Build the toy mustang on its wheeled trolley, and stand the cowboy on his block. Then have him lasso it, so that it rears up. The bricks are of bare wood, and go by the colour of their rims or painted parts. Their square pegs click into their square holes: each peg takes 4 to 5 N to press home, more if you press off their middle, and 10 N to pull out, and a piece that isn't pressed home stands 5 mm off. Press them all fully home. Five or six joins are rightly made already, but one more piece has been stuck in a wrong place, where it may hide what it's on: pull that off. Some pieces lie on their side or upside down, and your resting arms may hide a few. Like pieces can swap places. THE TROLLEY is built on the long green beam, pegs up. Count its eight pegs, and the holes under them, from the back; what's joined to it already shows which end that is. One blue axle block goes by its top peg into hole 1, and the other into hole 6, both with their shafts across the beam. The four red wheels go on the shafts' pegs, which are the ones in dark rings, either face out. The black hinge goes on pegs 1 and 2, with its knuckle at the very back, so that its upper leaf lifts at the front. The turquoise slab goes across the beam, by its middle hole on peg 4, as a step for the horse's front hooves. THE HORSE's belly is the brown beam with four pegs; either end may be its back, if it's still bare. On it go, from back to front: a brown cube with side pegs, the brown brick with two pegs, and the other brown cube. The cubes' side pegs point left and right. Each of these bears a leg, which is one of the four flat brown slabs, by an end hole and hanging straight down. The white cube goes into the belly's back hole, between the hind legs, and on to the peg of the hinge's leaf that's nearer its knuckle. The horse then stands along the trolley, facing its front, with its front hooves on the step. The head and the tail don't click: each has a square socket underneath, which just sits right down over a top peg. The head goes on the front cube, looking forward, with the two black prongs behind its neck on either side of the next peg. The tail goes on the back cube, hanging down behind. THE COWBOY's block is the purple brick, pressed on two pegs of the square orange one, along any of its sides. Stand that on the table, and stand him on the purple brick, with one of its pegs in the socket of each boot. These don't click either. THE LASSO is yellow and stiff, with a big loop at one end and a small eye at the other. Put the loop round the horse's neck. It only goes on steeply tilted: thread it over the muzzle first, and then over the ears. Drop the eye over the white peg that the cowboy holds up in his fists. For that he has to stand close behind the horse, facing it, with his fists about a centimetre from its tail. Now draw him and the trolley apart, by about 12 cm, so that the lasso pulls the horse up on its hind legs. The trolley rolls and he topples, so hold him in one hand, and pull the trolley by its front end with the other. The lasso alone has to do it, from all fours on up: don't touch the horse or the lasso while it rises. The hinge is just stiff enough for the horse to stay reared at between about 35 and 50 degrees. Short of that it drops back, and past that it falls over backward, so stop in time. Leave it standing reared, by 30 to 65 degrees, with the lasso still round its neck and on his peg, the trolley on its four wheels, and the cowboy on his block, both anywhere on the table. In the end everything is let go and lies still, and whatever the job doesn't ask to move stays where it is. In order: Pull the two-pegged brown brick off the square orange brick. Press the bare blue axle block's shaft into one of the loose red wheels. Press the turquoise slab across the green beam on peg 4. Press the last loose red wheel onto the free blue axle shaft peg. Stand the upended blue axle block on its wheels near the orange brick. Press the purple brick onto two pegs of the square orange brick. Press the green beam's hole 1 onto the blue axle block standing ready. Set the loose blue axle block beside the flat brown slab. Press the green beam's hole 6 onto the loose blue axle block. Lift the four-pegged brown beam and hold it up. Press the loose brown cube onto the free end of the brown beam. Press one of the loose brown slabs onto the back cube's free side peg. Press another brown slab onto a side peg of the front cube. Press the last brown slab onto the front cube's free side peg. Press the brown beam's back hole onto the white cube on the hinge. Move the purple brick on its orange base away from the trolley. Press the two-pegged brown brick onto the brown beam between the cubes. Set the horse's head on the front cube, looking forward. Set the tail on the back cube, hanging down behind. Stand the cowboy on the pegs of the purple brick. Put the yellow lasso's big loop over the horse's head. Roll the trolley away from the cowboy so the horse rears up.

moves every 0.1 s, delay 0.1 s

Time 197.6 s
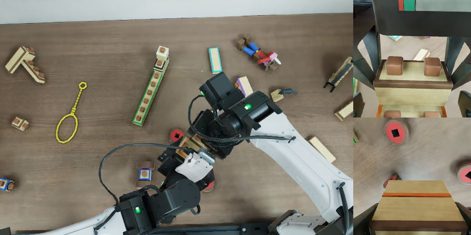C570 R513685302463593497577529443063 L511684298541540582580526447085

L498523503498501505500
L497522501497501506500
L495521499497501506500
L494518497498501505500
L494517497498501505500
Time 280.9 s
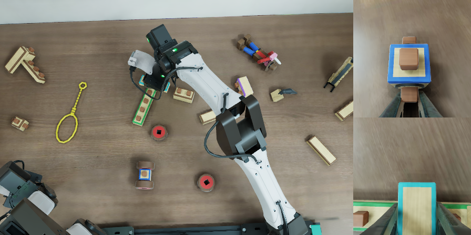C570 R476716362455588513534503594031 L378724278430569517524500597013

R497488506504502502490
R497486505504502501490
R498485505504502501490
R498485505504502501490
R498485505504502501490
R498485504503502501490
R498485504503502501490
R498485504503502501490
R498485504503502501490
R498485504503502501490
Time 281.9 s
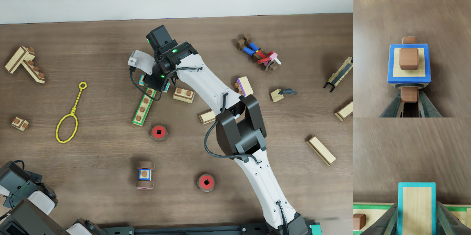C570 R476717363455588514534503594031 L378724278430569517524500597013

R498485504504501501490
R498486504504501501490
R498486504503500501490
R499486503503500502490
R499486503503500502490
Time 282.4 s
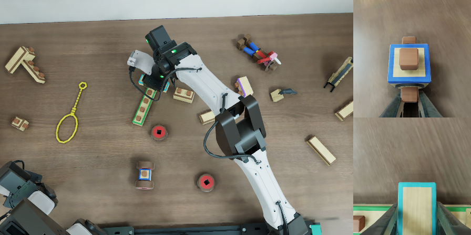C570 R476717363455588515535502594031 L378724278430569517524500597013

R499486503
R499486503
R499486503
R499486503
R499486503
R499486503
R499486503
R499486503
R499486503
R498489503503500502490
R497492503503500502490
R497494503503500502490
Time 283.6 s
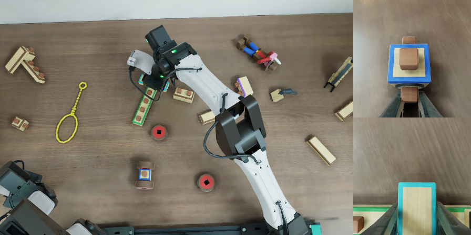C570 R476716363455588516535501594031 L378724278430569517524500597013

R498496501
R499496500
R499495499
R499495499
R499495499
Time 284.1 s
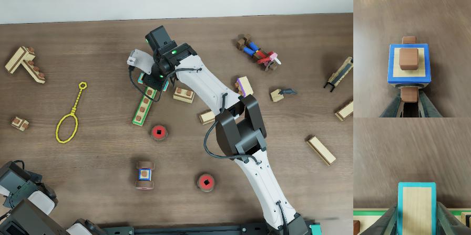C570 R475717364454587518535500594031 L378724278430569517524500597013

R499495499
R499495499
R499495499
R499495499
R499495499
R499495499
R499495500
R499495500
R499495500
R499495500
R499495500
R499495500
R499495500
R499496500
